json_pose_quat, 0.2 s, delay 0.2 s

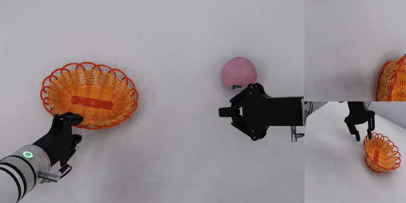R 379 -77 97, 11 80 -59, 89 18 42, 0. L 333 173 51, 64 -21 -74, 75 -5 66, 32. Camera 105 10 781, 38 5 -93, 12 -99 0
{"right": {"position": [0.379, -0.077, 0.097], "rotation": [0.195, -0.490, -0.743, -0.411], "gripper": 0.000}, "left": {"position": [0.333, 0.173, 0.051], "rotation": [0.312, 0.700, 0.616, 0.185], "gripper": 0.032}}

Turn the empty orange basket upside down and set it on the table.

{"left": {"position": [0.351, 0.167, 0.034], "rotation": [0.315, 0.703, 0.611, 0.182], "gripper": 0.000}}
